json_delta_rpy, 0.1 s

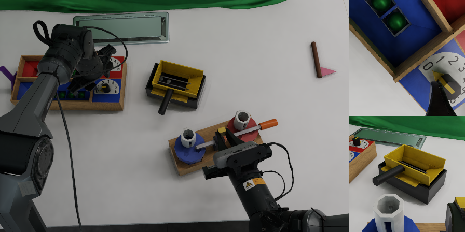R 233 -76 161, 91 28 -31, 29 -96 0, 15. L 421 218 103, 16 1 -99, 73 -67 11, 36. Camera -13 15 858, 39 2 -92, -4 -100 -4

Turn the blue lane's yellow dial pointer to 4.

{"right": {"grip": 0.00}, "left": {"position": {"x": 0.4, "y": 0.2, "z": 0.4}}}
